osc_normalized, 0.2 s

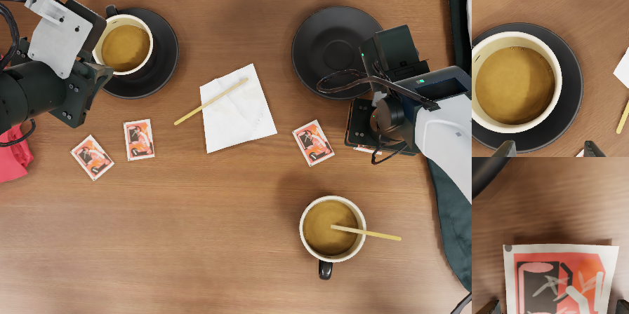R 372 -141 14, 0 0 -100, -15 -99 0, 56. L 434 253 177, 48 -31 -82, -53 -85 1, 33. Camera 265 32 718, 10 7 -99, 1 -100 -6

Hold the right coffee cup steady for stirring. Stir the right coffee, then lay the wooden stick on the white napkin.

[-0.017, -0.003, 0.064, 0.014, -0.017, 0.130, -0.24, -0.092, -0.099, -0.013, -0.002, -0.002, 0.020, 0.25]
